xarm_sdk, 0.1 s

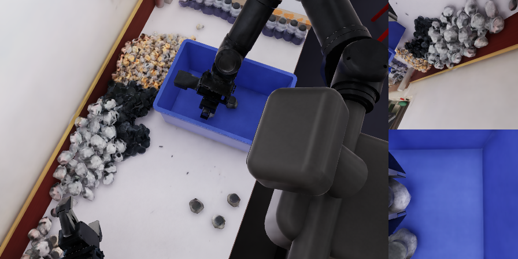R 309 -276 50, 10 0 -99, -1 -100 0, 44. L 472 184 303, 50 -72 -48, 49 -23 84, 105. Camera 166 212 1195, 13 -33 -93, -93 -37 0
right.set_servo_cartesian([309.5, -275.6, 50.1, -179.8, -5.9, -0.5])
right.set_gripper_position(347)
left.set_servo_cartesian([472.3, 184.0, 303.0, 119.9, 13.8, 42.3])
left.set_gripper_position(838)

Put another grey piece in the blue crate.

right.set_servo_cartesian([311.5, -274.8, 43.0, -179.7, -6.1, -0.5])
right.set_gripper_position(202)
left.set_servo_cartesian([472.0, 183.8, 302.9, 119.9, 13.8, 42.3])
